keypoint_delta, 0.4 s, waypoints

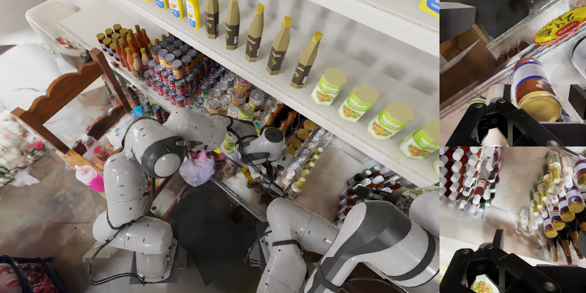R 438 611 181, 20 88 43, -94 5 34, 89. L 242 1042 430, 12 99 0, -24 3 97, 72. Camera 1275, 1 88 48, 100 -1 0

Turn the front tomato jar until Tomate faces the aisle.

R500500500500500500500500500 L534514509503500495501499504
